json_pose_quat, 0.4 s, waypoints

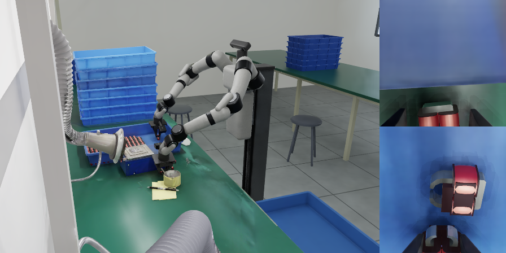R 417 -266 22, 0 -18 -98, 100 6 -1, 20. L 514 213 20, 1 -33 -94, -100 -3 0, 35. Camera 890 1714 818, -31 -89 -34, -94 33 0
{"right": {"position": [0.417, -0.266, 0.022], "rotation": [0.060, 0.682, 0.726, -0.064], "gripper": 0.020}, "left": {"position": [0.514, 0.213, 0.020], "rotation": [0.116, 0.706, -0.688, 0.122], "gripper": 0.035}}

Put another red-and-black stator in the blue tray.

{"right": {"position": [0.422, -0.266, 0.026], "rotation": [0.065, 0.685, 0.723, -0.061], "gripper": 0.008}, "left": {"rotation": [0.116, 0.707, -0.687, 0.121], "gripper": 0.037}}
